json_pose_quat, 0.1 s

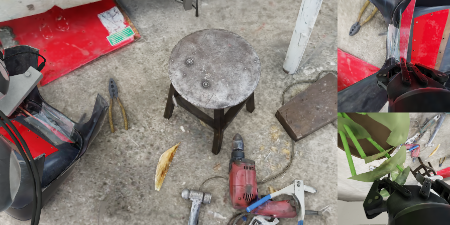R 346 -355 396, 47 3 -88, -1 100 3, 88. L 501 496 94, 1 -16 -99, -94 32 -6, 6. Camera 124 -22 1102, 42 10 -90, 23 -97 0
{"right": {"position": [0.346, -0.355, 0.396], "rotation": [0.242, -0.003, 0.970, 0.017], "gripper": 0.088}, "left": {"position": [0.501, 0.496, 0.094], "rotation": [0.043, 0.578, -0.813, 0.065], "gripper": 0.006}}

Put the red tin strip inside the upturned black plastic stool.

{"left": {"position": [0.499, 0.496, 0.095], "rotation": [0.047, 0.578, -0.812, 0.066], "gripper": 0.000}}
